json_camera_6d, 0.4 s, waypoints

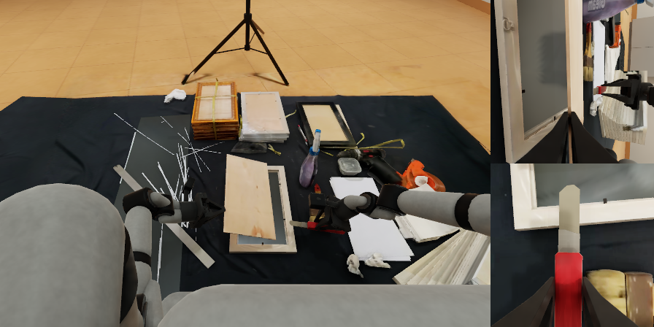R 229 191 761, -51 56 66, 9 -72 69, 23. L -73 143 747, 83 6 55, 46 -62 -63, 3. Base. Camera 751, 1 -70 -71
{"right": {"position": [0.229, 0.191, 0.761], "rotation": [-0.857, -0.410, -0.311, 0.094, -0.720, 0.687], "gripper": 0.023}, "left": {"position": [-0.073, 0.143, 0.747], "rotation": [-0.305, -0.783, 0.543, 0.464, -0.620, -0.633], "gripper": 0.003}, "base": [0.000, 0.000, 0.000]}

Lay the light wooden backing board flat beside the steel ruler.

{"right": {"position": [0.277, 0.158, 0.757], "rotation": [-0.742, -0.660, -0.119, 0.482, -0.649, 0.588], "gripper": 0.000}, "left": {"position": [-0.161, 0.149, 0.744], "rotation": [-0.339, -0.777, 0.531, 0.485, -0.628, -0.609], "gripper": 0.000}, "base": [0.000, 0.000, 0.000]}
